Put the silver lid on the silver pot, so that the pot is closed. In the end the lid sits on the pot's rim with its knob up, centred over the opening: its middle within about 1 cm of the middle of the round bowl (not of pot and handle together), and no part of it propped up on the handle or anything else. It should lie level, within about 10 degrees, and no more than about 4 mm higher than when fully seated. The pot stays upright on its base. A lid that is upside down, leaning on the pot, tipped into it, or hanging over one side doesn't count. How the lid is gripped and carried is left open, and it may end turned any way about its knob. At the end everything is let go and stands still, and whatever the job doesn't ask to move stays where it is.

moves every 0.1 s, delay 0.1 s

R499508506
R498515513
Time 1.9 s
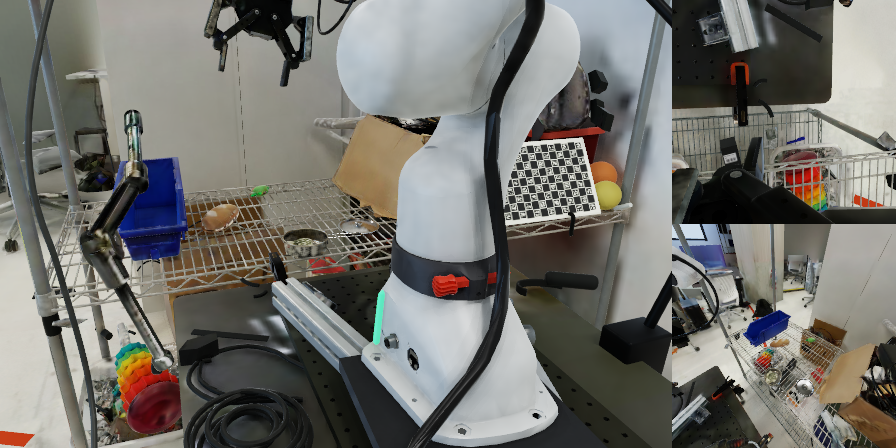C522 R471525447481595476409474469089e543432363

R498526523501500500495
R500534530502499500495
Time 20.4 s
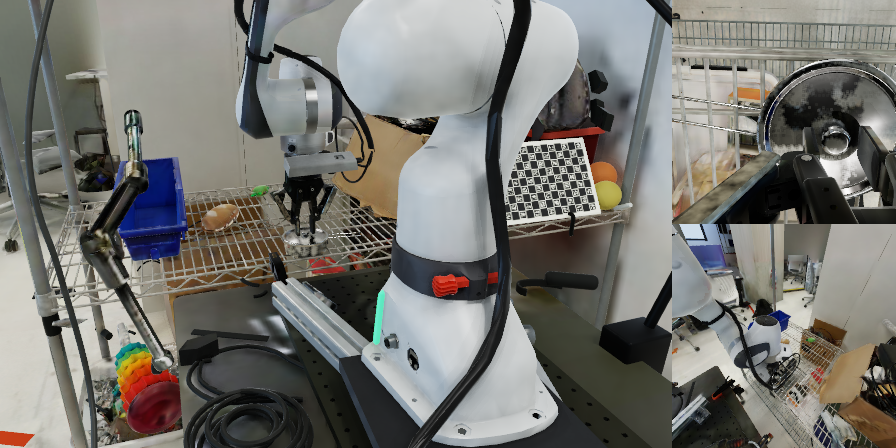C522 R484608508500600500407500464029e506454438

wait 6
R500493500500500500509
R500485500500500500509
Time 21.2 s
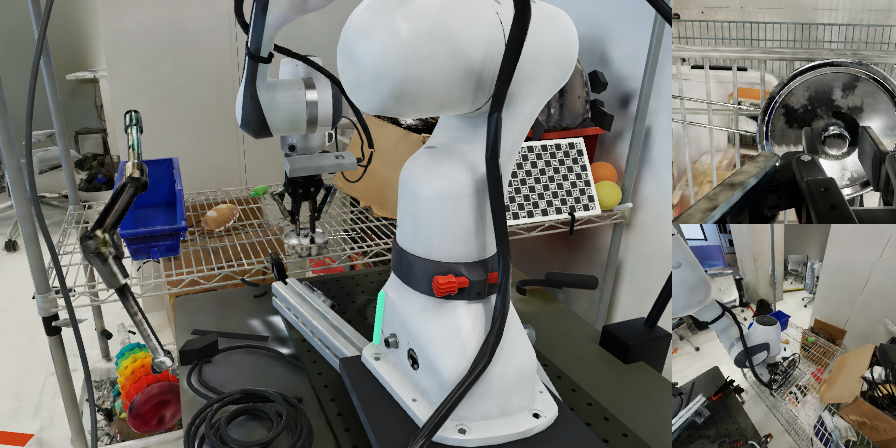C522 R484608508500600500407500464031e506454438

R501472500500500500525
R501461499500500499518
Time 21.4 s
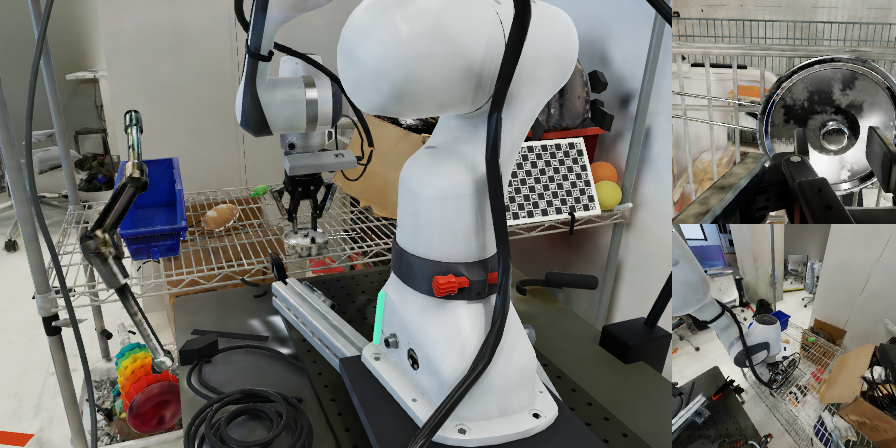C522 R484606508499600500407500464041e506453438

R502452498499500499535
R502447496499500498526
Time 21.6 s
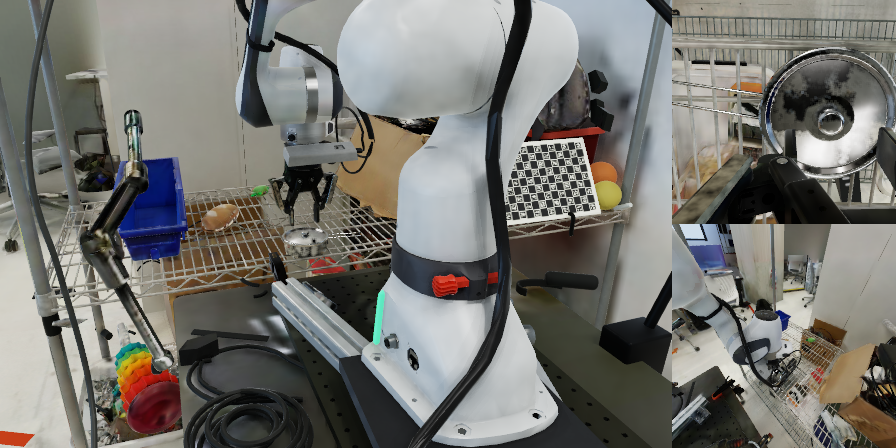C522 R484601509499600500407499464056e508450435

R502452495499500498528
R502459494500500498519
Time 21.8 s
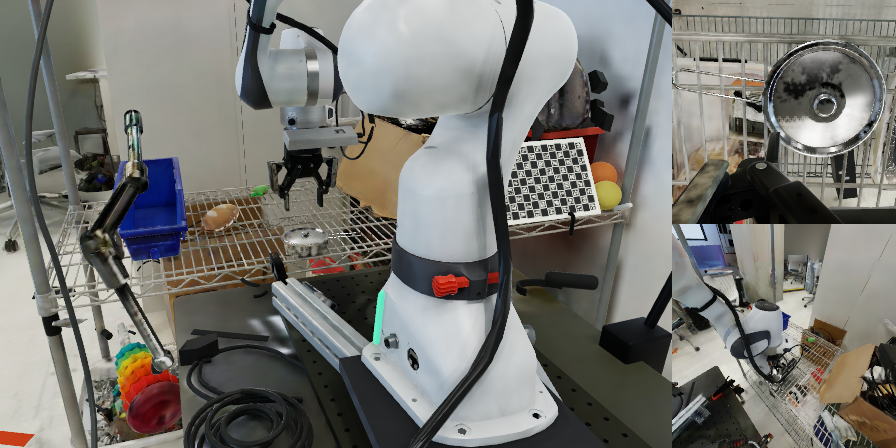C522 R484594509498600500407498464074e510446431

R503475494500500498510
R503488495
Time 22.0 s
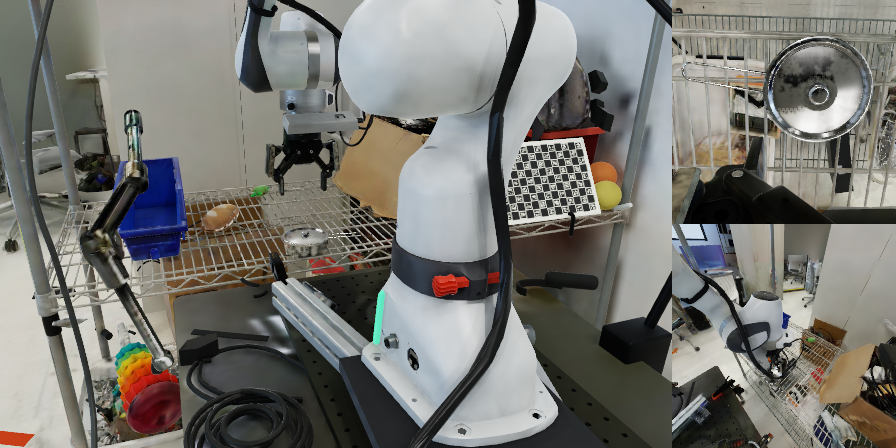C522 R484588509498600500407498463088e512443427

R503497496499501497500
R503501497499501497500
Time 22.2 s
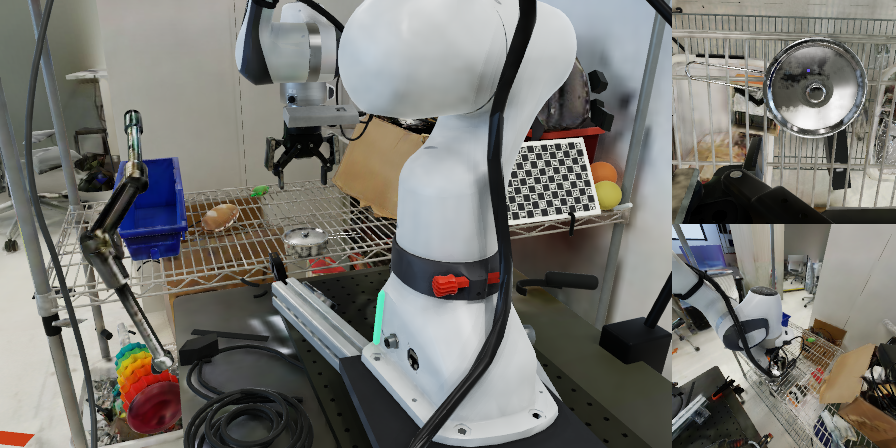C522 R484585508497600500407497463088e513442426

R502501499500501497500
R502501500500501497500
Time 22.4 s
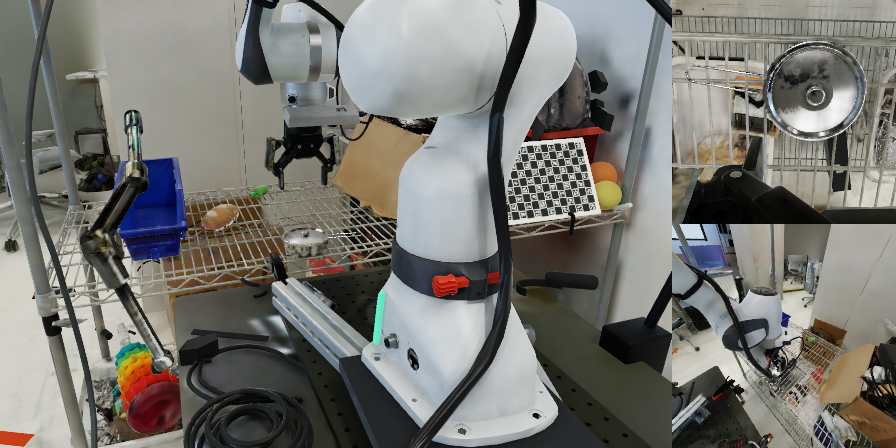C522 R484586508498600500407498463088e513442425

hold
hold
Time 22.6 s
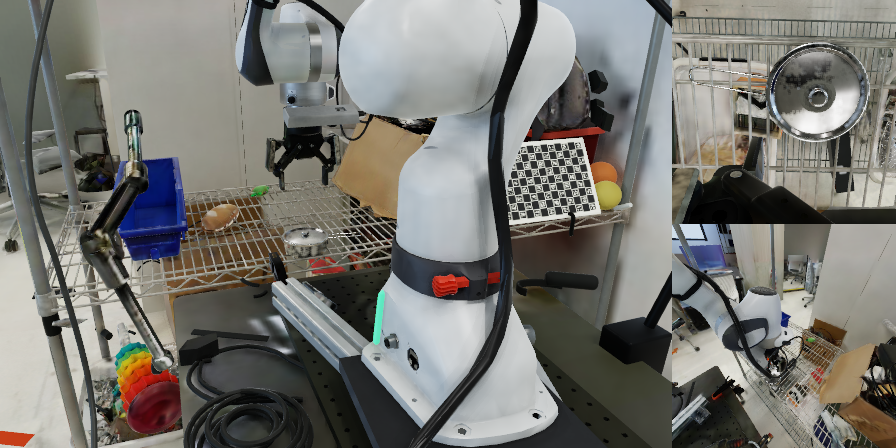C522 R484586508499600500407499464088e512442425

hold
hold
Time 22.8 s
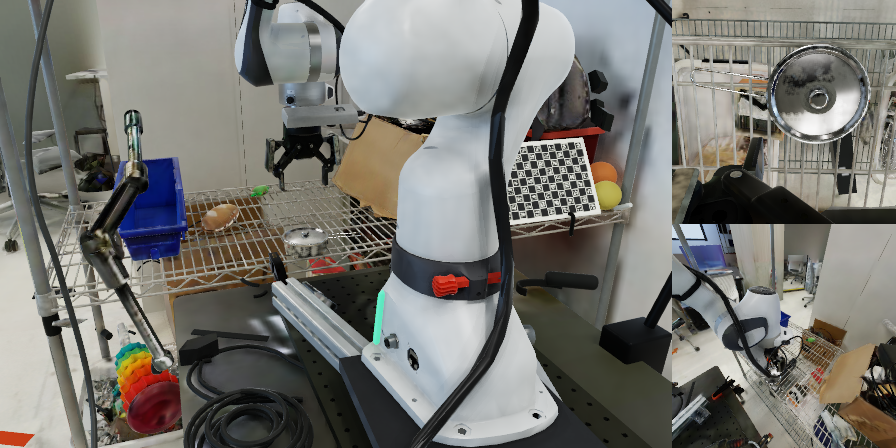C522 R484586507500600500407500464088e512442425

hold
hold
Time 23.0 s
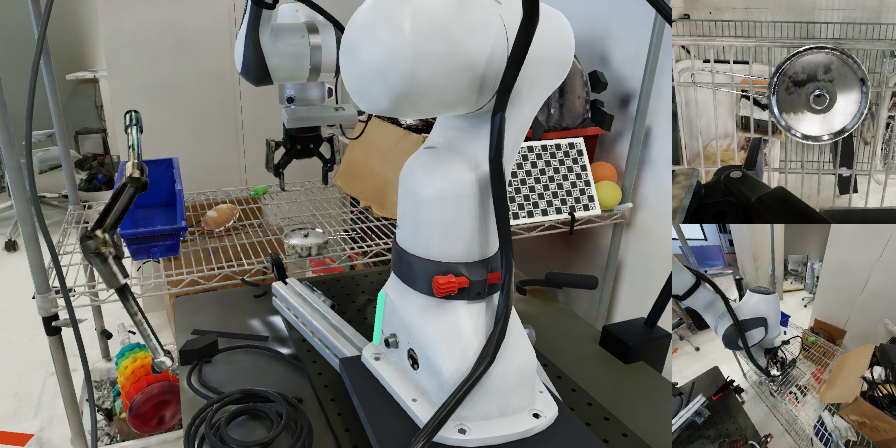C522 R484586507500600500407500464088e512442425

hold
hold
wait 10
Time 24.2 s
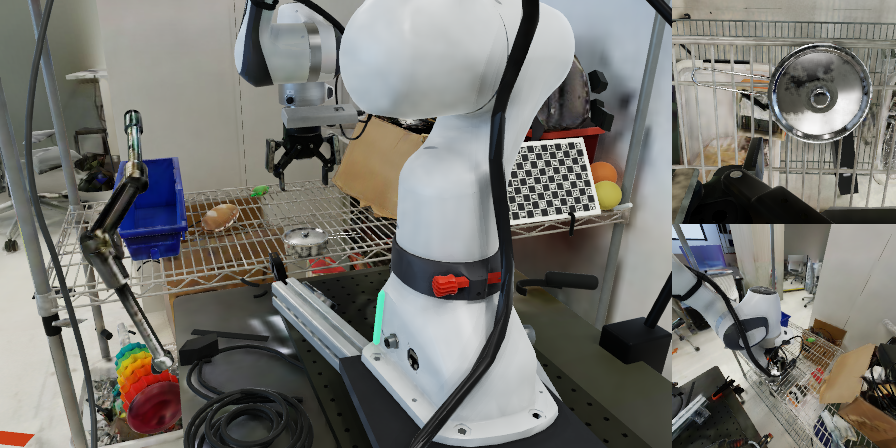C522 R484586508500600500407500464088e512442425

done
